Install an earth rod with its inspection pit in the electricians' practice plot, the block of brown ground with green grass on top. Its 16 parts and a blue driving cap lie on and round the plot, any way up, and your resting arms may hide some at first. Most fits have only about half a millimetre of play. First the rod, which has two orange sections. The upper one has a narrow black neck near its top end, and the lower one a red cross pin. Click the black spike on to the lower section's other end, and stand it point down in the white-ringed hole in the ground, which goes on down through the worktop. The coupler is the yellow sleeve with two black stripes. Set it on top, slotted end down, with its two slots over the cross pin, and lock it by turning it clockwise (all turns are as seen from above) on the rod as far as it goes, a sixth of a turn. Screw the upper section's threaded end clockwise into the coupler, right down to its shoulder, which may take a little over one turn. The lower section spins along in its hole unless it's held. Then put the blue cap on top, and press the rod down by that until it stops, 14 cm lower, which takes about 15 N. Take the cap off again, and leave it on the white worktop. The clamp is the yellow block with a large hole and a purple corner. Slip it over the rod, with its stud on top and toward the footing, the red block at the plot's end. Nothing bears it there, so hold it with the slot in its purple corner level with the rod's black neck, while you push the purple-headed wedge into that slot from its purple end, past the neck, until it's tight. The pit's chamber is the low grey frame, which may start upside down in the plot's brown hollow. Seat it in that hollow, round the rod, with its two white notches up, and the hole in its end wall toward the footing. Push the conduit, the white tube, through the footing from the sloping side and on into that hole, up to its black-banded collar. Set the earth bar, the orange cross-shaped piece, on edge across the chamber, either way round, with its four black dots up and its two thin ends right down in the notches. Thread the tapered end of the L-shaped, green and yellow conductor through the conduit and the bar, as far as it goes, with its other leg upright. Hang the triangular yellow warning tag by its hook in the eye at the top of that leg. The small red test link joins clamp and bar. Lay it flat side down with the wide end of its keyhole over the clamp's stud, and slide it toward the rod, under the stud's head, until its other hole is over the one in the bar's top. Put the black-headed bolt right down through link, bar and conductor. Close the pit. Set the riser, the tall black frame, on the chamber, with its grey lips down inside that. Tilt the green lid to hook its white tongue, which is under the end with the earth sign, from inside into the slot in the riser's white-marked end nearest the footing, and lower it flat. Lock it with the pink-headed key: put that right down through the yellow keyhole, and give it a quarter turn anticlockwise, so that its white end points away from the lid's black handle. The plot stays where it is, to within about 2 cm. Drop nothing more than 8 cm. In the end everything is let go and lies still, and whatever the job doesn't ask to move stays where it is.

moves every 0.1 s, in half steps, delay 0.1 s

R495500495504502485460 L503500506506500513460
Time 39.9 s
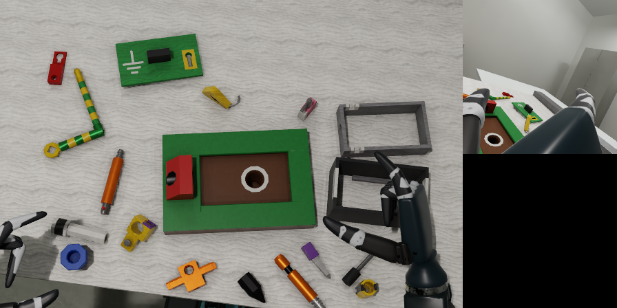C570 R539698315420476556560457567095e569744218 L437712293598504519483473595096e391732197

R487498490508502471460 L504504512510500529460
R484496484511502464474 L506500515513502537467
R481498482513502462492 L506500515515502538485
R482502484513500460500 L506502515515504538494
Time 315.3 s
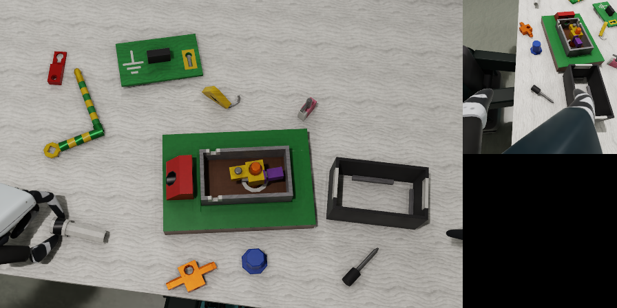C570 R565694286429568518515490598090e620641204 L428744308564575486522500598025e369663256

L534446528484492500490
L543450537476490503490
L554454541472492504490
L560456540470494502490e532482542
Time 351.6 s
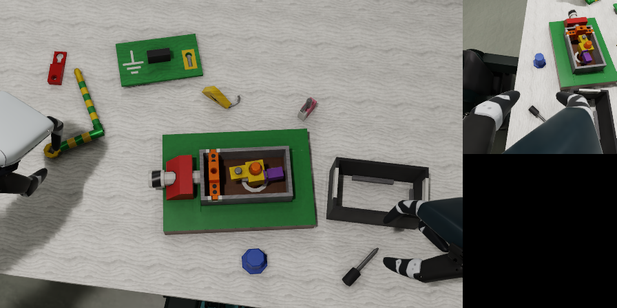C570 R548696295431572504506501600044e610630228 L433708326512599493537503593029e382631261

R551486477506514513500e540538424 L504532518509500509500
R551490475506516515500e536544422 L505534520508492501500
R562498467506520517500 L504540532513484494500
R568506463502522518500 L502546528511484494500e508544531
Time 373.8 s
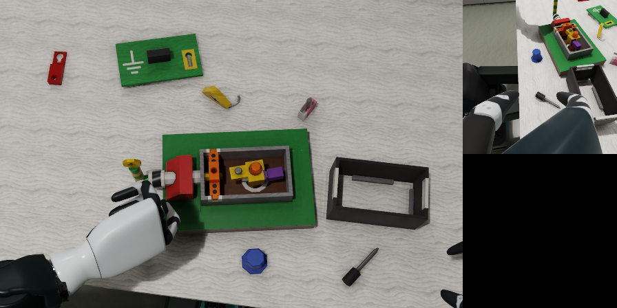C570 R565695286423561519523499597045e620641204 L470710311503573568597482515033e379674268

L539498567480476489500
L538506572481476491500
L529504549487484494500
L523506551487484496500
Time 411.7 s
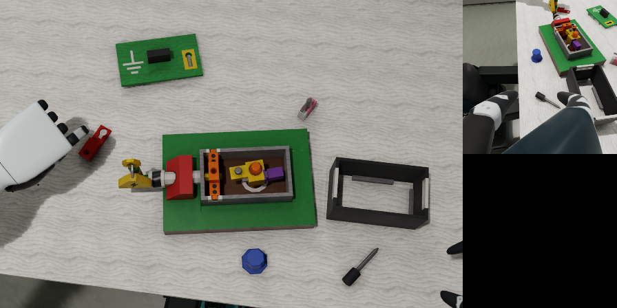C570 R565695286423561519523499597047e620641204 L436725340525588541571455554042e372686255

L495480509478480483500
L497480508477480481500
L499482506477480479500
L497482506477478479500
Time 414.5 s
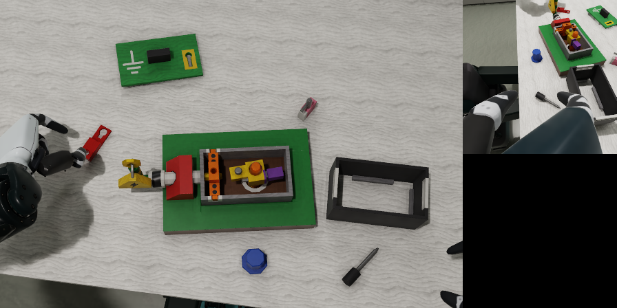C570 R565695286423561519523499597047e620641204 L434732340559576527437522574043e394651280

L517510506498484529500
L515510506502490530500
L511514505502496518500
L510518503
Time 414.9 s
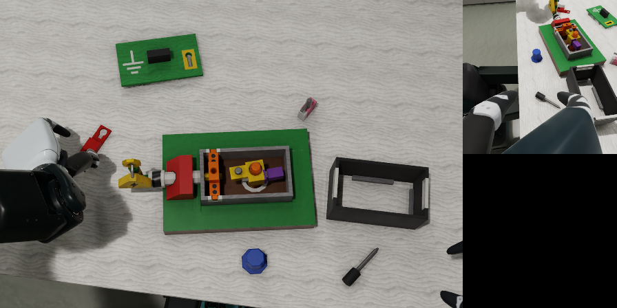C570 R565695286423561519523499597047e620641204 L436736340541586532426511567043e410647288

L502518502e538494511
L498518500e542488511
L502512502
L505508505
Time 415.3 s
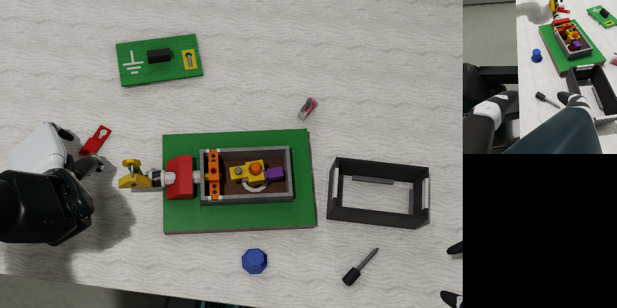C570 R565695286423561519523499597047e620641204 L436740341539586532426509567043e417648290

L502512502
L502510500e523496505
L500506498e523492503
hold
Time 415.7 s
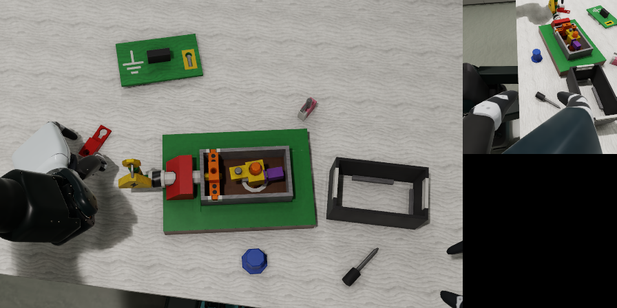C570 R565695286423561519523499597047e620641204 L436742341539586532426509567043e420648291

L502494502
hold
hold
hold
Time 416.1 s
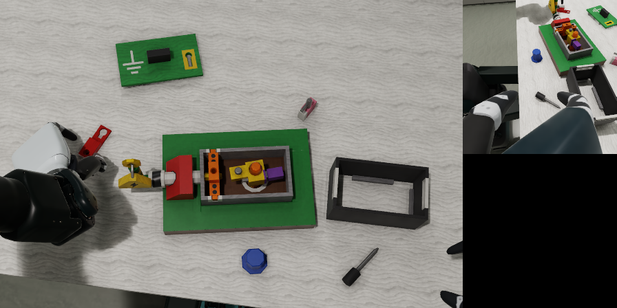C570 R565695286423561519523499597047e620641204 L436742341539586532426509567043e421648292

hold
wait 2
L502510502
L504516503
L504514501
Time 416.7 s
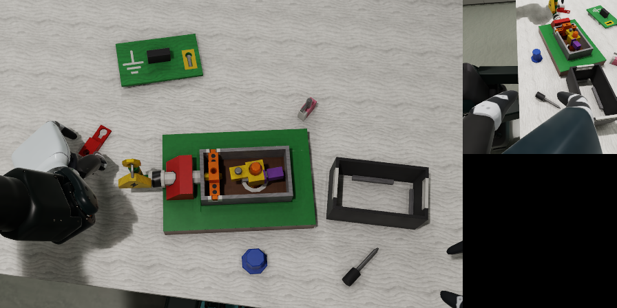C570 R565695286423561519523499597047e620641204 L436741342539586533426508566043e421648292

L506518497
L504518499
L504520501
L504518499
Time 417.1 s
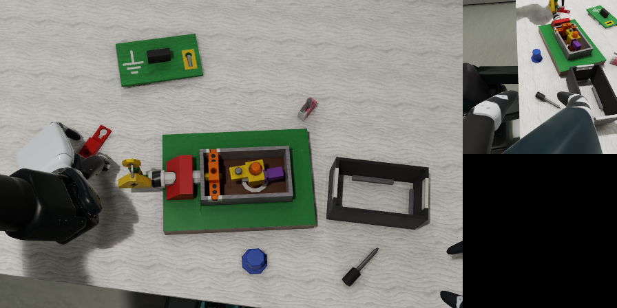C570 R565695286423561519523499597047e620641204 L437744342539586532426509566043e422650292

L504516499
L504514499
L502510500
L502506500
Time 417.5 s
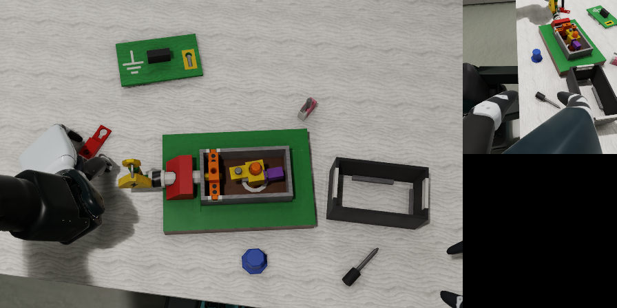C570 R565695286423561519523499597048e620641204 L437746342539586532426509566043e423652293

hold
hold
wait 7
L502504498500502500460
L502504498500502500460
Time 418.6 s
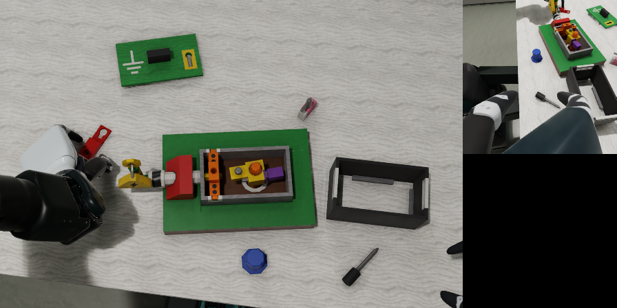C570 R565695286423561519523499597048e620641204 L437747342539586532426509566034e423653293

L500502498498502500479
L500502500498500500484
L500502500500500500484
L500500498500500500484
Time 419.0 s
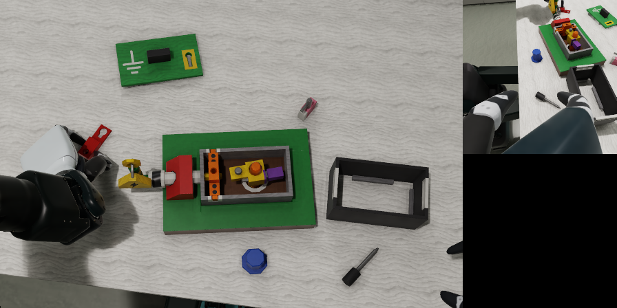C570 R565695286423561519523499597048e620641204 L437747342540586532426509566022e423653293

hold
L500482500
L501460504
L504440501502502498490
L507424505
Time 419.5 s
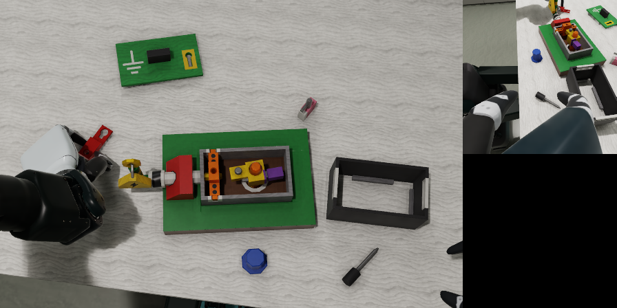C570 R565695286423561519523499597048e620641204 L438744342540586531427510567022e423650292

L516408500505508491490
L526394499508516487490
L532382498512522484490
L538378495514522482490
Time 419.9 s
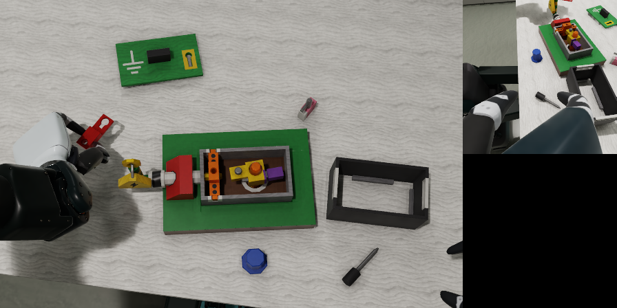C570 R565695286423561519523499597048e620641204 L442729341547584529433512573022e418637288

L547380492514526482490
L553380491514530484490
L559390488516532486490
L561396488516532486490
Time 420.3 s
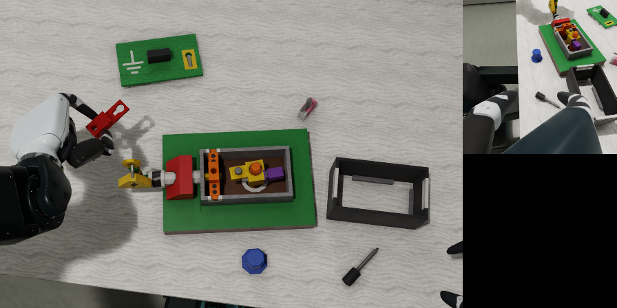C570 R565695286423561519523499597048e620641204 L451709338560576524450512586022e411625279

L564416483513534490490
L565428485514536496490
L568452483510538501490e496488488
L568468483508536503490e504494497
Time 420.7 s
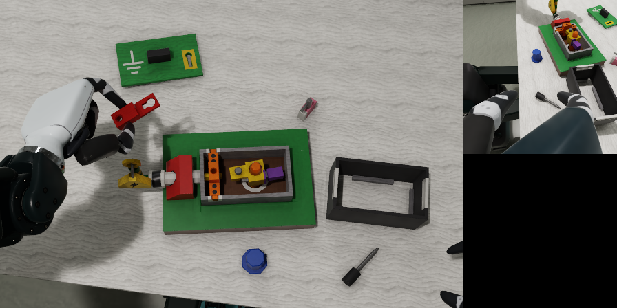C570 R565695286423561519523499597048e620641204 L464695335568572514473507596022e409619274

L564492483505534507490
L562510484504536512490
L564528483502534514490
L561542486500530516490
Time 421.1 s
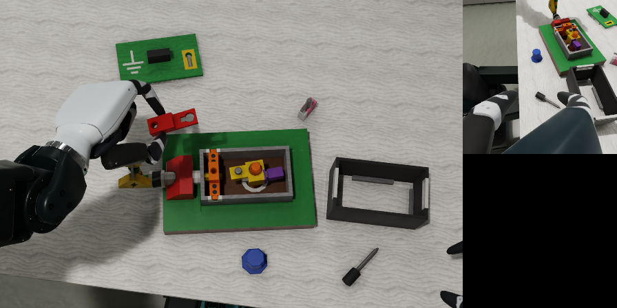C570 R565695286423561519523499597048e620641204 L476694332565576500498502600022e412618275

L543534488498522512490
L535542491497518510490
L535552493498518512490
L537562491496518515490
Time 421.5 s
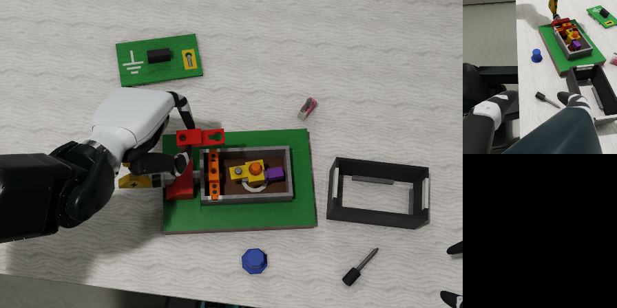C570 R565695286423561519523499597048e620641204 L484702329557582490513503599022e420621280

L531562490494516513490e532538530
L521556493495510509490e522538525
L514548496495504507490
L510538499497504506490
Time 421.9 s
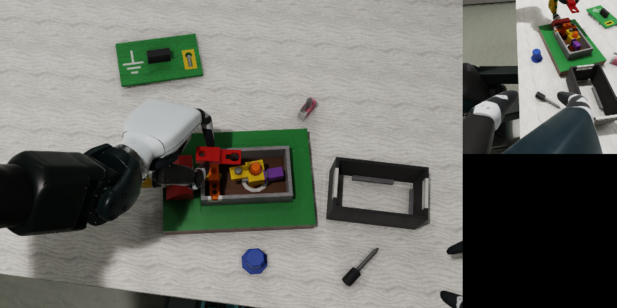C570 R565695286423561519523499597048e620641204 L489713327549585482522509597022e426627285

L508520499
L504516501
L500518502
L500518502
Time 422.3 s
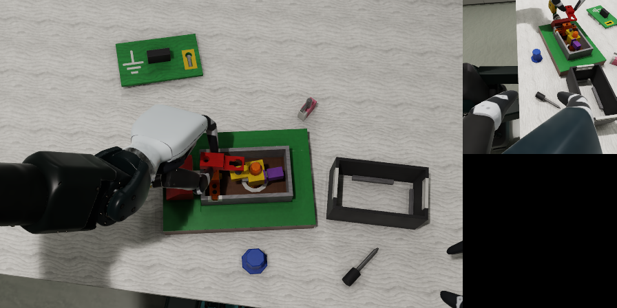C570 R565695286423561519523499597048e620641204 L490718327546586479523511597022e429630287

L500514502
L501514504
L501514504
L501514504
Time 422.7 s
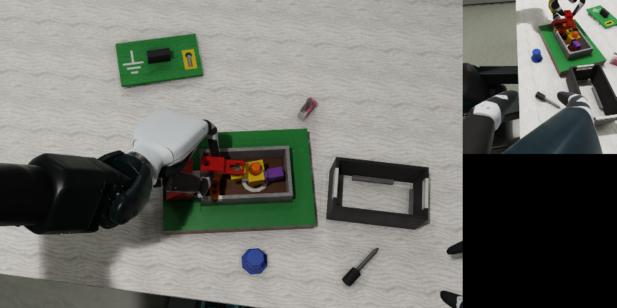C570 R565695286423561519523499597048e620641204 L490722327546586479523511597022e429633288

L501508504
L501502504
L501498504
L501496504
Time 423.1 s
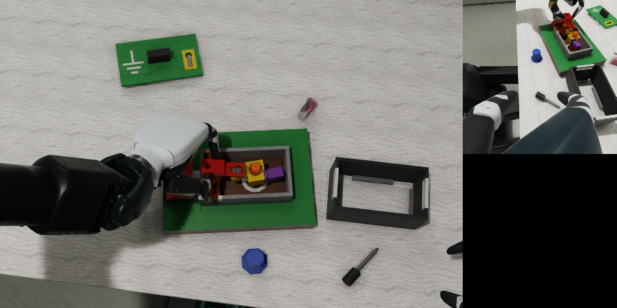C570 R565695286423561519523499597048e620641204 L490724327546586479523511597022e430634289

L499496504
L501496504
L500498502
L500504502504500497490
L500512502
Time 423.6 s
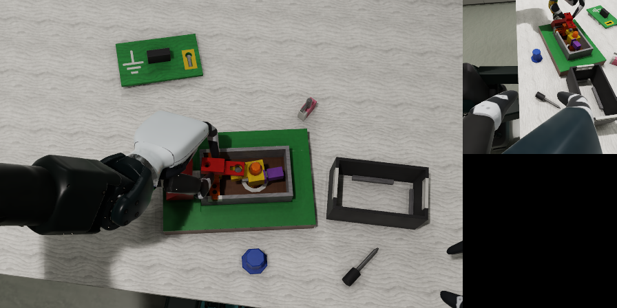C570 R565695286423561519523499597048e620641204 L490723327547586480523509597022e430635289

L498516498502498498490
L497516496
L499512496
L501512494
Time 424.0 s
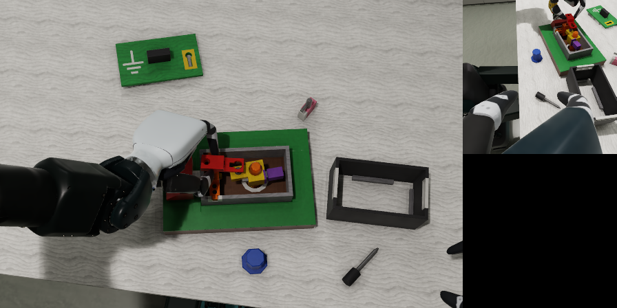C570 R565695286423561519523499597048e620641204 L490725328548586483522507597022e430637290

L501512496
L501512496
L499512496
L499512496
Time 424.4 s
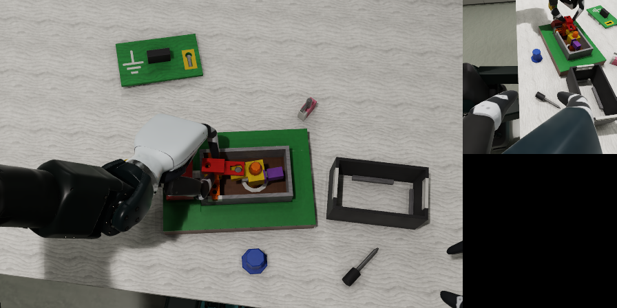C570 R565695286423561519523499597048e620641204 L490727328548586483522507597022e430638290

L499512496498500502490
L497512494
L497512492496500503490
L497510494
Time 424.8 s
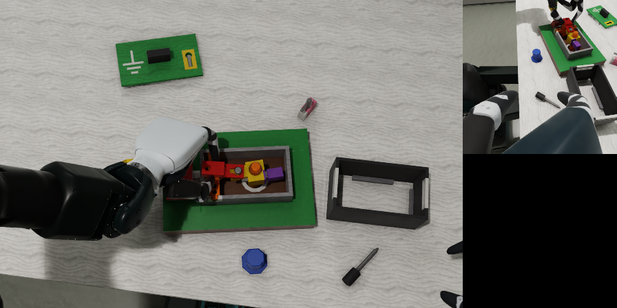C570 R565695286423561519523499597048e620641204 L490728327548586482523507597022e430639291

L497508496
L497508496
L497508494
L497508494
L497508494
L500500500500500500490
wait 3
L504496499
L506492501502502498490
L508492501
L510494501
L512494500
L514494500
L514494500
L514494500
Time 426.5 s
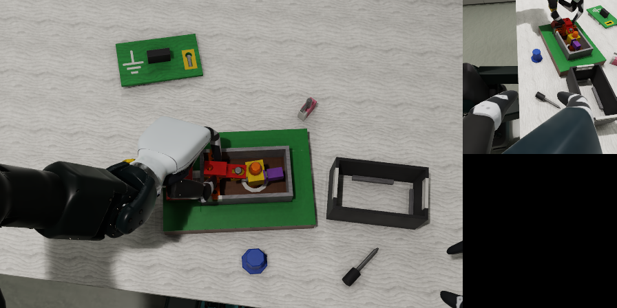C570 R565695286423561519523499597048e620641204 L491728327547586482524507597022e431639291

L510494501
L506494501
L504494501
L504494501
